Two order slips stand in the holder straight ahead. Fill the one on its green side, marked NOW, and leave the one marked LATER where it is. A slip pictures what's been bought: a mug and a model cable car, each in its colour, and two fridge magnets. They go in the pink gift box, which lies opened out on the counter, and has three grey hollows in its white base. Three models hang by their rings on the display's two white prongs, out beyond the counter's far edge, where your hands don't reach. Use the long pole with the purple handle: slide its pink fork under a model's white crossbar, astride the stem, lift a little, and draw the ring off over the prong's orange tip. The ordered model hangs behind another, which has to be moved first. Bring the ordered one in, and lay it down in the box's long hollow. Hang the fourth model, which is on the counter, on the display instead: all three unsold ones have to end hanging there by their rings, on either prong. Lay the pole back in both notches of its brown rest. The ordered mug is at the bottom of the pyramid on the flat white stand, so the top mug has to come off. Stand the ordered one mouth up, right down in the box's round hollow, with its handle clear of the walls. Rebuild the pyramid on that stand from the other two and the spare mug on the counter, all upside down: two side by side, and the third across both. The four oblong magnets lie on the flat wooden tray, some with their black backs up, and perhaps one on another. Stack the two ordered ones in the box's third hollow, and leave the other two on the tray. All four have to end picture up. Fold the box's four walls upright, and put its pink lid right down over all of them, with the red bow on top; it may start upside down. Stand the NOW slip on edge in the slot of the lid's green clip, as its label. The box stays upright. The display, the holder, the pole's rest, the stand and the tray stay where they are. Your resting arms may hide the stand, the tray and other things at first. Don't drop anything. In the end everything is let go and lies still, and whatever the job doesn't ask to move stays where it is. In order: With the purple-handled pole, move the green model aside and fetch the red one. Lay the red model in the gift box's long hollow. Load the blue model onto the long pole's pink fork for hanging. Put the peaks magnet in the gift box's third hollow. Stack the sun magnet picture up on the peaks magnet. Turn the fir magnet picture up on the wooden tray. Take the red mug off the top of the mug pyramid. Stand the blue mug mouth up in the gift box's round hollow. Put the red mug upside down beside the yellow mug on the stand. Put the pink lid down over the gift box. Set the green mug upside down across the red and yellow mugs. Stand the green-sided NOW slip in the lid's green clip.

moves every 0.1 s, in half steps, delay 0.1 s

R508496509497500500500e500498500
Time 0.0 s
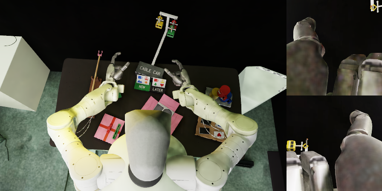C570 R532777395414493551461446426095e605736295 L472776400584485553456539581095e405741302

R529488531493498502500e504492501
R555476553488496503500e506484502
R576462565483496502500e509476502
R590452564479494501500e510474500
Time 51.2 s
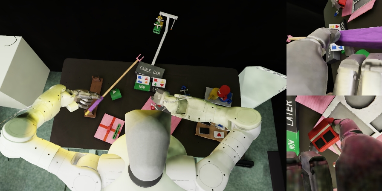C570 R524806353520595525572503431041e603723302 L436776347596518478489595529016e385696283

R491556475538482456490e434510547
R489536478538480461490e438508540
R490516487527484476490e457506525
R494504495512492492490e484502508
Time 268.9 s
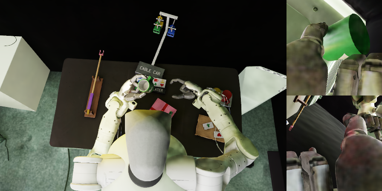C570 R534786362403515480517484403074e606755275 L498736344584454473515472595055e437782261

R372338449494474592500e429558510
R415352456495478583500e431548507
R450376463495482570500e441538504
R476410473496486550500e456526501
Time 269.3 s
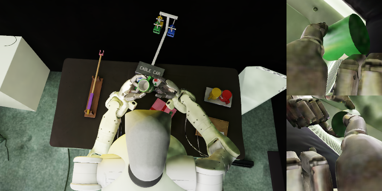C570 R509752352420452464541500409074e592767277 L498736344584454473515472595055e437782261

R488448486496492530500e473516499
R497482495498498512500e490506500
hold
hold
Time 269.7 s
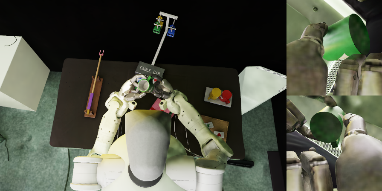C570 R507742349432437462544506411074e587770277 L498736344584454473515472595055e437782261

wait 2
R494492495
R486484492502502501500
R485484490e476520481
R485484490503504500500e469524475
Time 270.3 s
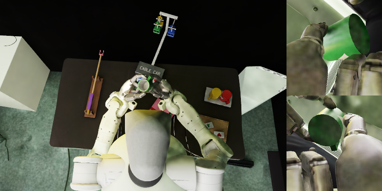C570 R505740348432437462544507410074e586771276 L498736344584454473515472595055e437782261

R483484489
R483484492
R491492495
Re485510490
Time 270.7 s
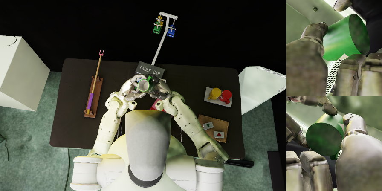C570 R502736346432438462542508410074e582774273 L498736344584454473515472595055e437782261

Re486510492
hold
hold
hold
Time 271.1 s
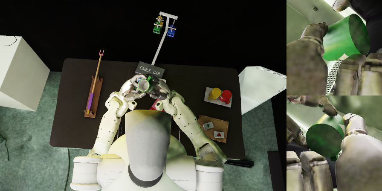C570 R502736346431438462542508410074e581775272 L498736344584454473515472595055e437782261

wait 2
R500500500500500500460
R500500500500500500460
R498500499500500500460
R498500499500500500460
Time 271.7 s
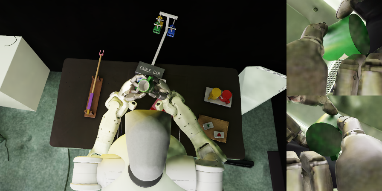C570 R502736346431437463542508410055e581775272 L499737344584454472516472595055e437782261

R500500500500500500460
hold
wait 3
L500500500500498500524
L500500500500498500524
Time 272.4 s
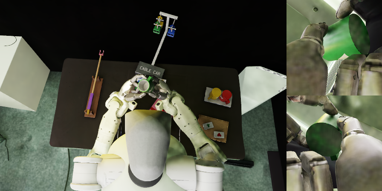C570 R502736346432437463542508410055e580775272 L499737344584454472516472595055e437782261

L500500500500500500519
hold
hold
hold
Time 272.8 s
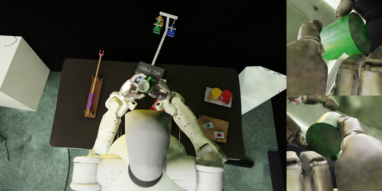C570 R502736346431438463542508410055e580775272 L498736344585454473515472595073e436782261

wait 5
L477518510e490498503
L429546525e472494506
L415546527e469494506
L456522514e485496503
L490504503
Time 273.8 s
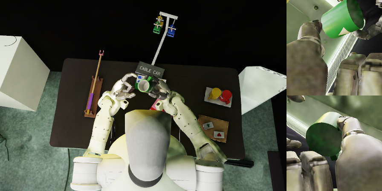C570 R502736346431437463542508410055e581775272 L487744348585454473515472595073e432781262

hold
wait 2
R503506500502500494490e506496502
R512518504505498481490e528486507
R530534511508496461490e556468513
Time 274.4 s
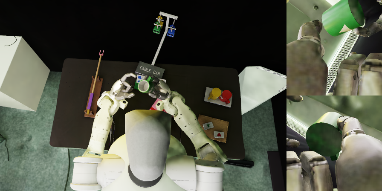C570 R502737346429441462542507410055e583773273 L486744348585454473515472595073e432781262

R552550518512498443490e580452515
R580560528512500430490e594434513
R609562533509502421490e599418507
R637556537507508417490e599406497
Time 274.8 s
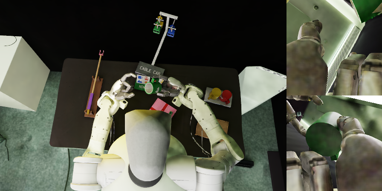C570 R516749351412480457544494411055e599762275 L486744348585454473515472595074e432781262

R659544537505514417490e592398486
R673528533502518423490e577398477
R677510525500520429490e564404471
R660496514499520440490e548418469
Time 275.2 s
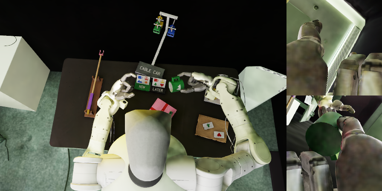C570 R550758358412535467525475407055e617742272 L486744348585454473515472595074e432781262

R626488505499516456490e532438472
R576490501500510474490e518464481
R528496500500504490490e506486492
R506500499
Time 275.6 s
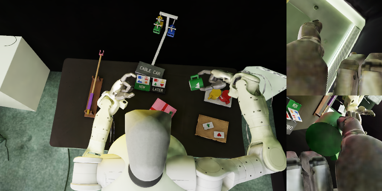C570 R571756359422557475509470405055e623731267 L486744348585454473515472595074e432781262

hold
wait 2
R504512501499502494490e500498500
R510540503495502481490e499496504
R521574506491504463490e497494513
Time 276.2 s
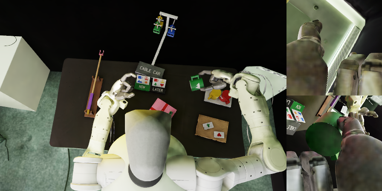C570 R572759359425561475506469405055e623730267 L486744348585454473515472595074e432781262

R535600507489506446490e498492516
R557610509492506433490e498488519
R578604508494506424490e497486520
R597588510498506419490e497484520
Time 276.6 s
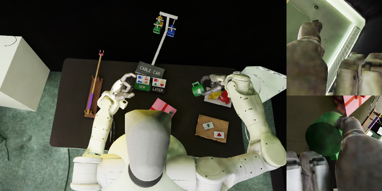C570 R583781361457586472487464408055e623728271 L486744348585454473515472595074e432781262

R610568513503504418490e497482520
R613540515507502421490e496480518
R604514516509500428490e498482516
R589498517510498439490e498484512
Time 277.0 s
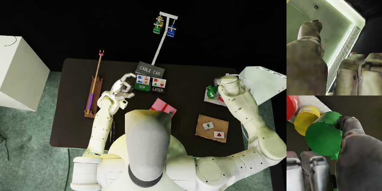C570 R607794363514596475466481408055e622724275 L486744348585454473515472595074e432781262

R566490514509498456490e498488509
R535488510507498475490e499492504
R512494504502500491490e500496503
hold
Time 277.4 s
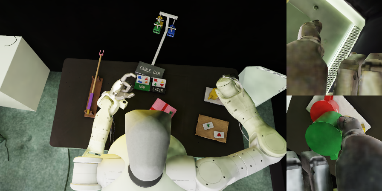C570 R619793366540590480464495407055e622722276 L486744348585454473515472595074e432781262

hold
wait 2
R502504501504498501490
R502508501506496502490
R503510500506496502490
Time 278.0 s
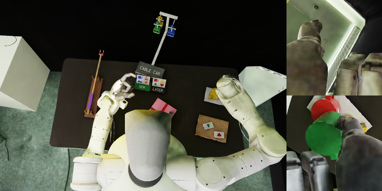C570 R619793366539590482465497406055e622722276 L486744348585454473515472595074e432781262

R500508500505496504490
R500508500503496502490
R500506500
R500506500
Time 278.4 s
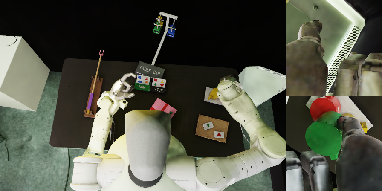C570 R619795366538591486467499405055e622722274 L486744348585454473515472595074e432781262

R500506500
R500508500
R500508500
R500508500
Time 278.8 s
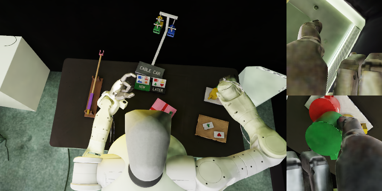C570 R619796366538591486468499405055e622722275 L486744348585454473515472595074e432781262

R500508500
R500506500
R500506500
R500504500
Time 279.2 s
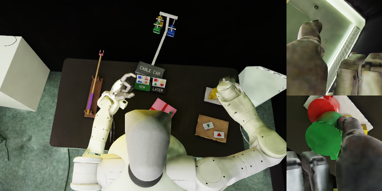C570 R619798366538591486468499405055e622723275 L486744348585454473515472595074e432781262

hold
hold
hold
R502500501502500501523
R502500501502500501523
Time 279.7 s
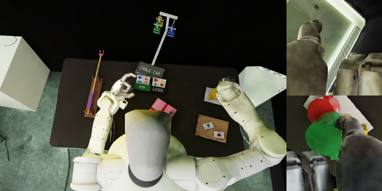C570 R619798366538591487468500405055e622723275 L486744348585454473515472595074e432781262

R500500500500500500520
hold
hold
hold
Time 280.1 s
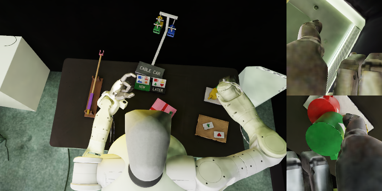C570 R619798366538592487468500405072e622723275 L486744348585454473515472595074e432781262

hold
R500488500
R498478499
R497474500
R499474502
R499472502
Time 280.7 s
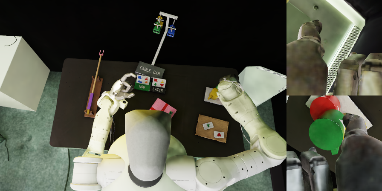C570 R619794366538591487468500405072e623722274 L486744348585454473515472595074e432781262

R498472499
R498486499
hold
hold
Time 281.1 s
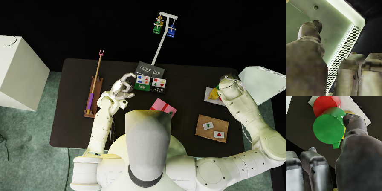C570 R619790366538592487468500405072e623720274 L486744348585454473515472595074e432781262

hold
R492504507500500503500e498502506
R471512523501500508500e490510523
R442522544500500516500e478520544
R412532560501502524500e465528564
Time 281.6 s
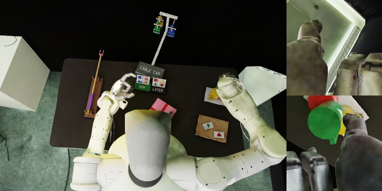C570 R614792370534593487467499405073e621722277 L486744348585454473515472595074e432781262

R379540572501504531500e449534577
R352544577497504536500e433538587
R329542574496504540500e419540586
R309540568495504542500e406540584
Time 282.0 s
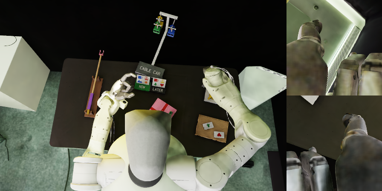C570 R587800385509598485465489407073e609729293 L486744348585454473515472595074e432781262

R296536555494506543500e394538576
R290530540491508544500e388534564
R294524525489508540500e384530553
R306516510487508536500e388524539
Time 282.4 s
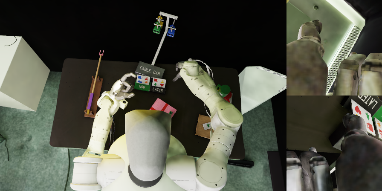C570 R544807396477595480466473410073e587737308 L486744348585454473515472595074e432781262

R328512499487508533500e399518527
R358508492489506527500e415512517
R396502489491504518500e437508509
R439500493495502509500e463504504
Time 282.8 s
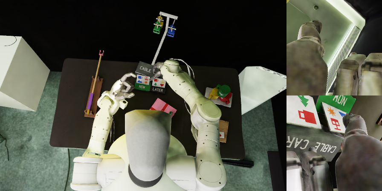C570 R511809395455586474469458415073e568740314 L486744348585454473515472595074e432781262

R477502497e486502502
hold
hold
hold
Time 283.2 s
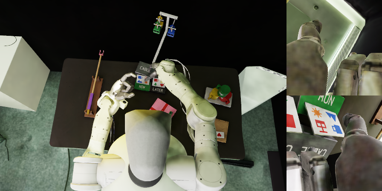C570 R505809395453584473470456416073e564741314 L486744348585454473515472595074e432781262

hold
R497500498498502496460
R494502498498502493460
R494504498498500496478
R496506499500500500495
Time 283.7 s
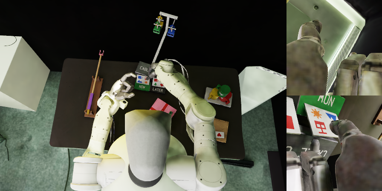C570 R505810394455585472468456416031e563741314 L486744348585454473515472595074e432781262

R496506499
R497506498
R497506498
R497506498
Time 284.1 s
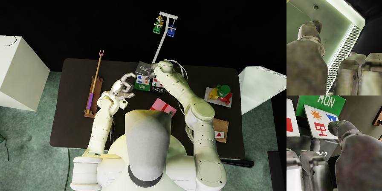C570 R504811394455585473468456416027e562741314 L486744348585454473515472595074e432781262

R496506499
R496506499
R495506496
R497506498e496490505
